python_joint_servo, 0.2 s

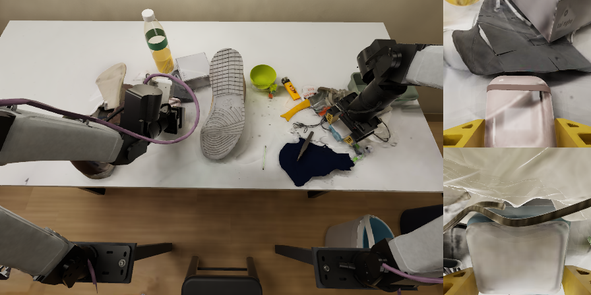R joints -1 110 71 -52 -1 59, 334 -314 25, -1 1 -100, -87 -50 0, 54. L joints -25 106 38 28 -12 -10, 395 161 18, 77 -13 -63, -16 -99 0, 45. Camera 57 2 542, 39 1 -92, 2 -100 -1
right.servo_j([-0.021, 1.911, 1.243, -0.915, -0.010, 1.026])
right.gripper.move(0.054)
left.servo_j([-0.441, 1.847, 0.665, 0.484, -0.215, -0.177])
left.gripper.move(0.045)

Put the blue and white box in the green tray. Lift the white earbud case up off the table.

right.servo_j([-0.025, 1.904, 1.238, -0.918, -0.010, 1.022])
right.gripper.move(0.049)
left.servo_j([-0.443, 1.837, 0.661, 0.474, -0.223, -0.184])
left.gripper.move(0.040)
